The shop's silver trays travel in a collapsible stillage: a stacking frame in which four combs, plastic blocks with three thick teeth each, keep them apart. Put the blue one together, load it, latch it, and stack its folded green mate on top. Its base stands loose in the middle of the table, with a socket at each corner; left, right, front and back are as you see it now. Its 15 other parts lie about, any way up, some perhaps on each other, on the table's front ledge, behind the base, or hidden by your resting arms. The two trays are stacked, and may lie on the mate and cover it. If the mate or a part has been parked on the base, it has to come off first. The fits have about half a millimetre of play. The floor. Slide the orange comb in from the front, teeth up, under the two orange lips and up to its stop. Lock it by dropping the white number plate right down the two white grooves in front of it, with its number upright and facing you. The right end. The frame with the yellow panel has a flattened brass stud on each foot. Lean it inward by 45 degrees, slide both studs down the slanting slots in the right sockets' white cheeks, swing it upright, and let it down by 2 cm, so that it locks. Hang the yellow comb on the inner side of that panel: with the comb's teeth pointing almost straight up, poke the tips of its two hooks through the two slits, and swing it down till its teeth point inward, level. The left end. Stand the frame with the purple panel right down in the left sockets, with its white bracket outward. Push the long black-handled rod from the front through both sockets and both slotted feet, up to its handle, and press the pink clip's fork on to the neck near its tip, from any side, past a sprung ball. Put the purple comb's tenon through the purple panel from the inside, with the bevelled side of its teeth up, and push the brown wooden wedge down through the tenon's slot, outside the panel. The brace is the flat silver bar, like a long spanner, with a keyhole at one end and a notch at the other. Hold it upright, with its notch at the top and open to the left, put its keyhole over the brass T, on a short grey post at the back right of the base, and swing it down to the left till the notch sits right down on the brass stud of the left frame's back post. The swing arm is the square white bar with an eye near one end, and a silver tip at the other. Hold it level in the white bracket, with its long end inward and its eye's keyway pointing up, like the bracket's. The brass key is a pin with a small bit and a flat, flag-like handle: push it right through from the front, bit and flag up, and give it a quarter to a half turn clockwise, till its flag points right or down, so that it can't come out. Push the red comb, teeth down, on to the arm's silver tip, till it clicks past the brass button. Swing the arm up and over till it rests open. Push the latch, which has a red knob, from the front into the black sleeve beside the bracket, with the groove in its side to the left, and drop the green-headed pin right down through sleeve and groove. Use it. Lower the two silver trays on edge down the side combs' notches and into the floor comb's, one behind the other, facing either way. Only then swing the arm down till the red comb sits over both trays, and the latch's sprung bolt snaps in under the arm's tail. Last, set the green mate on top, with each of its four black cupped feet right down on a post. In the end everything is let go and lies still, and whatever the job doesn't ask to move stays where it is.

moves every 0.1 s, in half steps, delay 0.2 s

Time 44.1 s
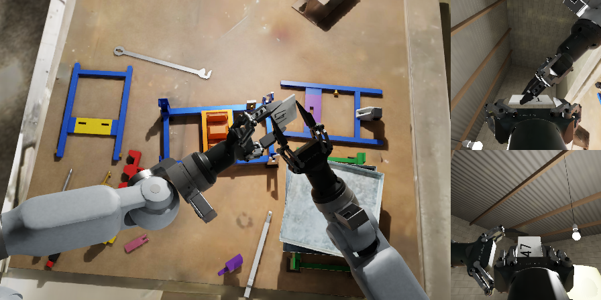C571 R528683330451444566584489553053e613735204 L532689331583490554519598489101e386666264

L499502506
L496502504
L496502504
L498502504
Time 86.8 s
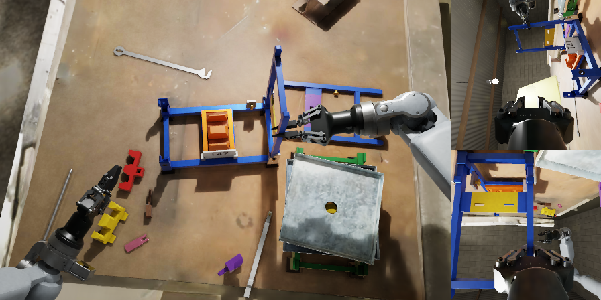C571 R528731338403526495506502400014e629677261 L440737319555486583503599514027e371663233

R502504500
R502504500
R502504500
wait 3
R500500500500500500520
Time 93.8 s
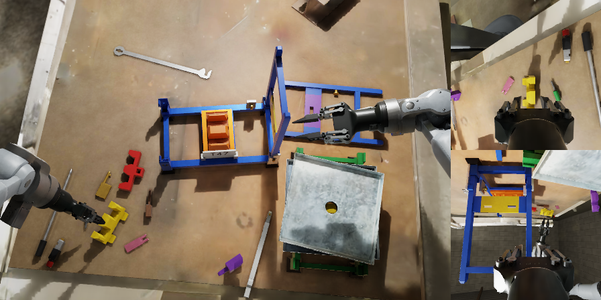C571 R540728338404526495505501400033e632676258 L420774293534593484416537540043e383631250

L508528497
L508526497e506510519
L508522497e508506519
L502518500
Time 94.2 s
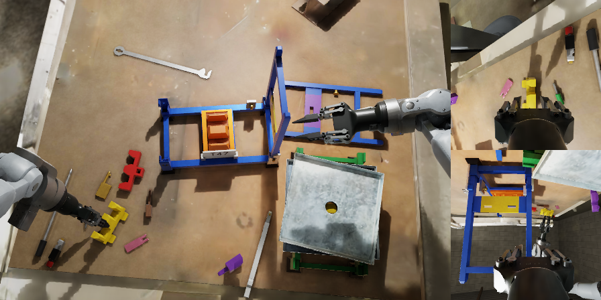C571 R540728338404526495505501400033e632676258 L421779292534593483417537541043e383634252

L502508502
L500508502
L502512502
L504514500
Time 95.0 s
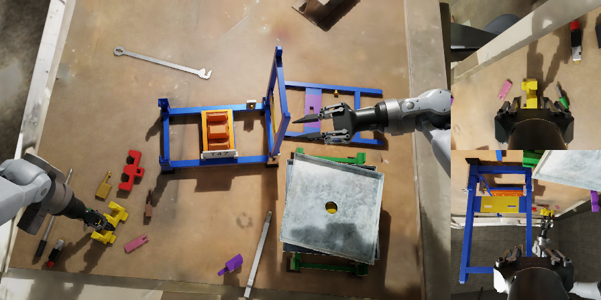C571 R540728338404526495505501400033e632676258 L423785291534593483417538541043e385637256

hold
hold
L498502502500500500460
L498502502500500500460
L500500502500500500468
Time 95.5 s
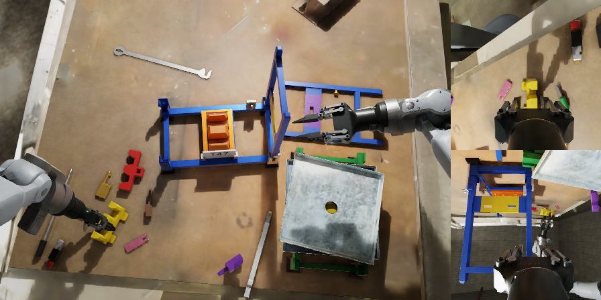C571 R540728338404526495505501400033e632676258 L424785291534593483417538541038e385637256

L500500502500500500478
L498500502500500500478
L498500502500500500478
hold
hold
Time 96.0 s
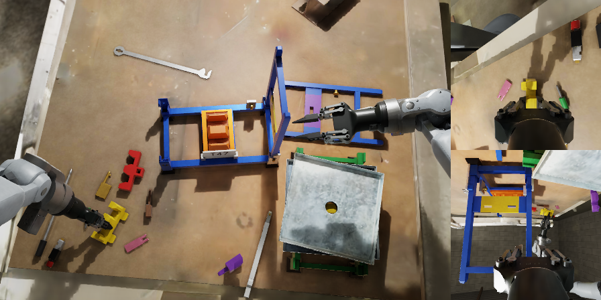C571 R540728338404526495505501400033e632676258 L423785291534592483417538540022e385637257

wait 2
R517502490499498494500 L500486500
R532504478501498490500 L500470500
R550506466500498486500 L506456501
R557510457500496482500 L508448501
R561508455500496482500 L530450517502496502490
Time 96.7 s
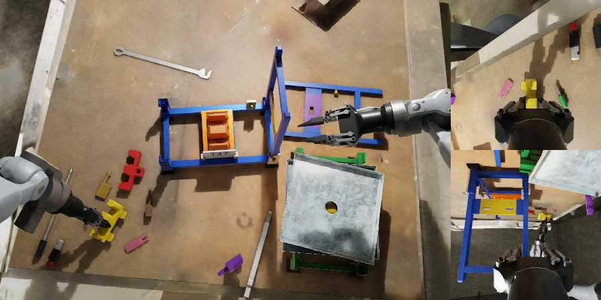C571 R545729335405531494506502400033e635673255 L423781292534593484417538541022e385634255

R561506453500496482500 L550454528502492504490
R572508445499494478500 L573452540504492504490e537454526
R580508440501494476500 L580452551508490503490e551446536
R589508435501494474500 L589454556511490505490
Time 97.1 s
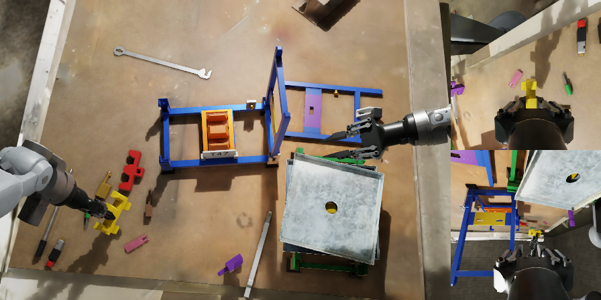C571 R558731326411544491510501401033e641668247 L430772297533594487414535537022e387628254

R592510429501494472500 L591458558509488507490
R593508431501494472500 L600460561511490507490
R593508431501494474500 L598464561511490507490e580454549
R583508438501494476500 L587472552508490503490e586458548
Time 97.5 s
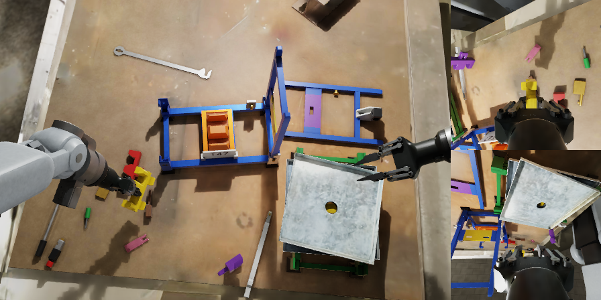C571 R577733312422561488515499401033e647662234 L448762310529596497409529530022e398619261

R574506445499496478500 L574478548506492503490
R553504458500496484500 L563484543504490504490
R542504467501496488500 L566482545504492504490
R520502482499498494500e503482488 L563486543502492504490
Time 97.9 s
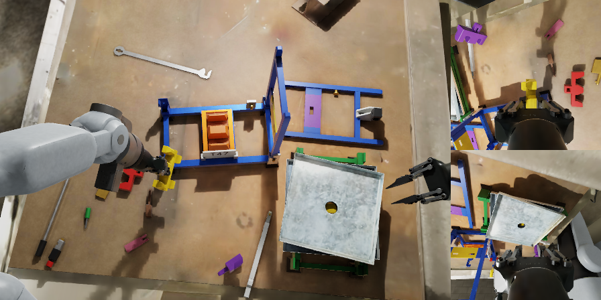C571 R594735300434574485519497402033e651659223 L465756321527596504406525524022e413612270

R506500495e500480498 L568488547502490502490
L581488553498488500490
L593488560496486500490e589504542
L602488567496486500490e591514542
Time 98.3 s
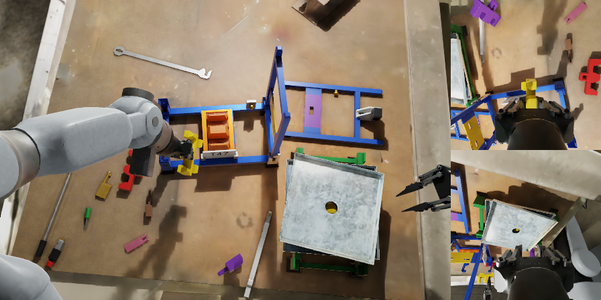C571 R598735296437576484520496402033e652656219 L480754330525597507404523517022e426611277

L602490567494486501490
L602492567492486499490
Re498482504 L603490569492486499490
Re496480504 L588490564496488500490e540558536
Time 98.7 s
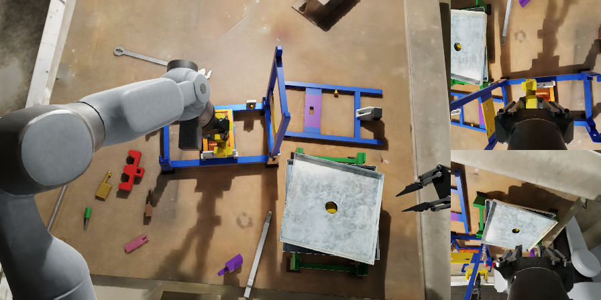C571 R598736296437576484520496402033e652656220 L501752341524597504403524505022e443615286

L577488558498490500490e520560532
L557490540496490496490
L538492530
L514496517e497520508
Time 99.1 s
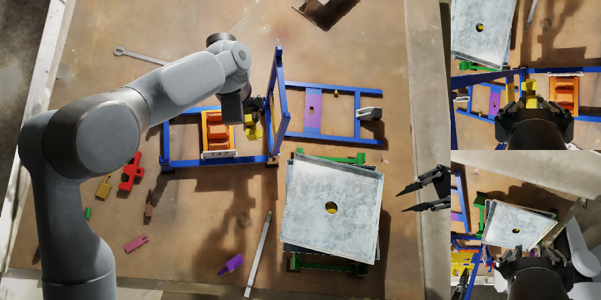C571 R598736296437576484520496402033e651654220 L519751351524597501403524496022e453624292

Re498490502 L505498506e487514506
Re498490502
hold
L496498502
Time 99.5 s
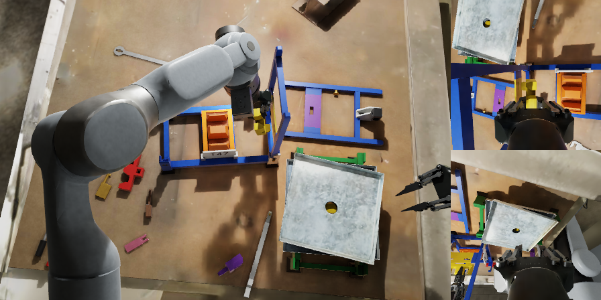C571 R597736297437576484520496402033e651653220 L522751354524597501403524495022e454628294

L496498502
hold
hold
hold
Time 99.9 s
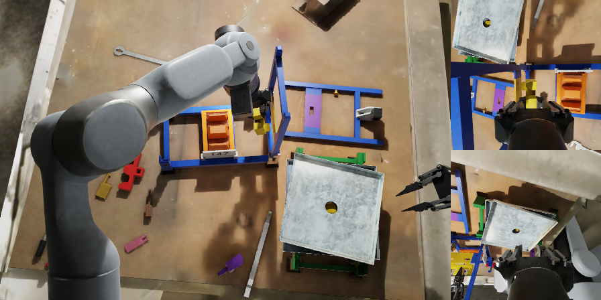C571 R598736297437576484520496402033e651653221 L522751354524597501403524495022e454628294

L506500499
L512502499
L516504498e485524510
L516506496e479532510
L512506497
L506502499
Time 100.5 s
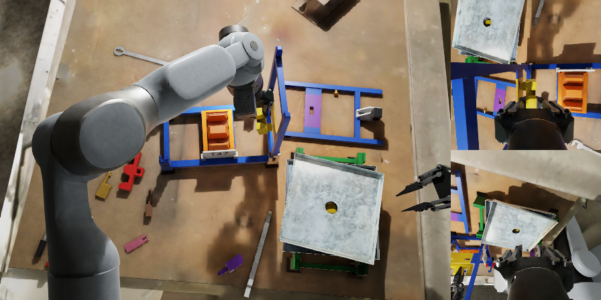C571 R598736297437576484520496402033e651653221 L524751354523597502403524495022e453630295

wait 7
L506500499
L510502501
L514502500
L514502500500500502490e487528508
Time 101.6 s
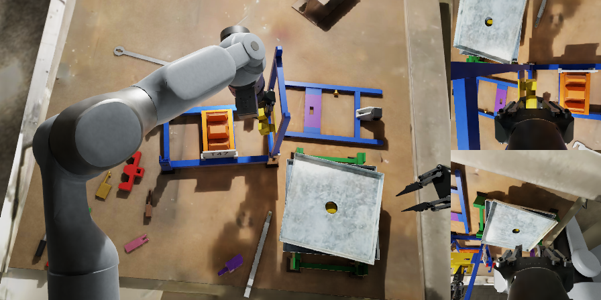C571 R598736297437576484520496402033e651653221 L525751354524597501403524495022e452632295

L516500500e483532510
L516500500
L508500501501500488490
L502502500501500478490
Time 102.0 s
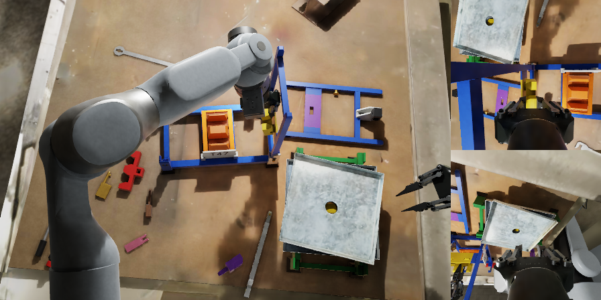C571 R598736297437576484520496402033e651653221 L527752354522597501403523495022e451637297

L498504498501498474490e425530499
L500504498501500476490e431534496
L502504498501500474490
L502504498501498474490
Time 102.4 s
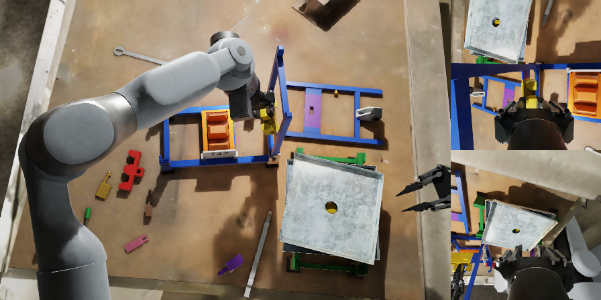C571 R598736297437576484520496402033e651653221 L528752354535594502406535495022e442640297

L502506498499498476490
L500506498499500476490
L500504498501500476490
L500504498501500476490
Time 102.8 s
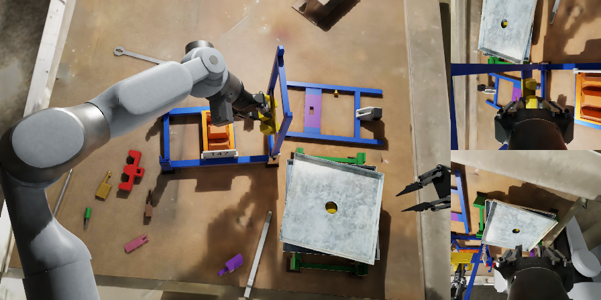C571 R598736297437576484520496402033e651653221 L528753354553585503416553495022e430647295

L502506498501500478490
L502506498499500476490
L502506498499500476490
L502506498501498476490
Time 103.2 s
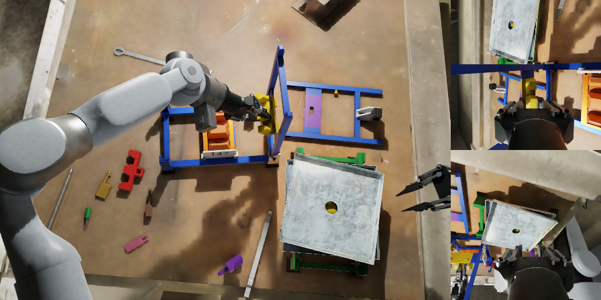C571 R598736297437576484520496402033e651653221 L528754354567574504426567497022e422653293

L502504498501498478490
L502504498499500478490e492524497
L502504498499500476490e498524498
L502506498501500476490
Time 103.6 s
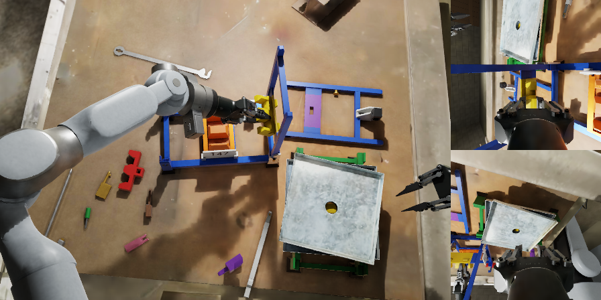C571 R598736297437576484520496402033e651653221 L528755354579561505439579497022e418660291

L502504498501500476490
L502504500499500478490
L504504500499500478490
L504504500501500476490
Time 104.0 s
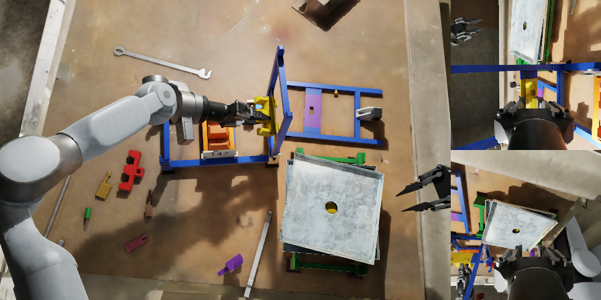C571 R598736297437576484520496402033e651653221 L528756354588548505452588498022e417666290

L504504500501500476490e519532504
L504504500499500476490e525528507
L504506500501500478490
L506506499501500478490
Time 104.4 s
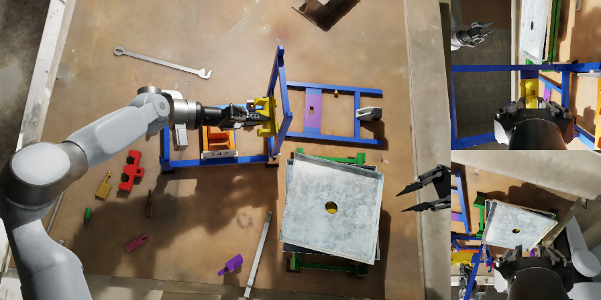C571 R598736297437576484520496402033e651653221 L529756354595532506468595498022e418674290

L506506499501500478490
L506506499499500476490
L506506499499500476490
L506506499501500478490e549546502
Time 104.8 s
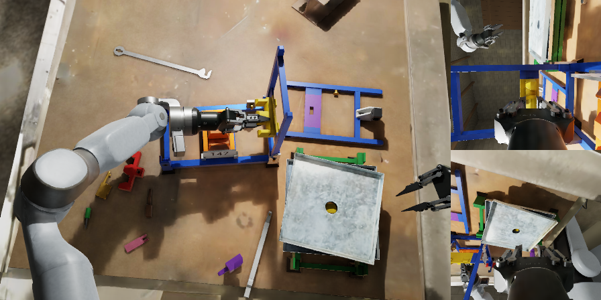C571 R598736297437576484520496402033e651653221 L529757354599515506485599500022e422683290

L504506500501502488490e535522504
L504504500
L504500500
L504500498
